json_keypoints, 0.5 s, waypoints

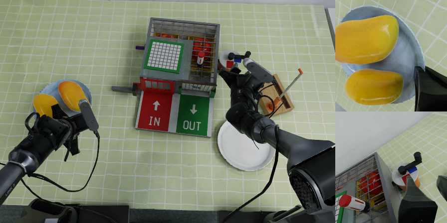R 430 -206 138, 88 -15 -45, -35 -85 -40, 40. L 242 295 93, 36 16 -92, -82 -41 -39, 3. Camera -6 0 850, 38 2 -92, 4 -100 0
{"right": {"points": [324.3, -188.1, 191.7, 440.4, -180.8, 149.9, 419.6, -231.4, 126.0]}, "left": {"points": [199.5, 276.0, 203.3, 233.0, 290.7, 88.5, 251.8, 300.0, 97.4]}}

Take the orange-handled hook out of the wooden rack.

{"right": {"points": [272.7, -204.5, 170.5, 385.7, -226.6, 125.4, 354.6, -275.3, 110.9]}, "left": {"points": [188.3, 295.0, 155.1, 220.4, 313.5, 40.5, 236.4, 322.6, 48.3]}}
